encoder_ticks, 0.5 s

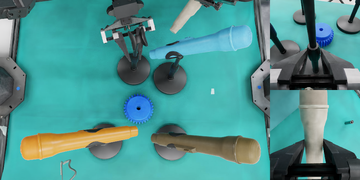R joints -28 10 4 -26 83 107, 249 -179 175, 34 -31 -89, -63 -78 3, 32. L joints 32 36 -5 -61 91 125, 74 13 127, -88 -24 -41, -27 96 0, 23. Camera -161 5 798, 20 1 -98, 1 -100 -1
1732,2167,2096,1749,2989,3261,32,2411,2453,1994,1350,3082,3465,23

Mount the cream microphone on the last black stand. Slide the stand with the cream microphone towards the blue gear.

1778,2098,2033,1716,3012,3107,0,2411,2453,1994,1349,3082,3465,0
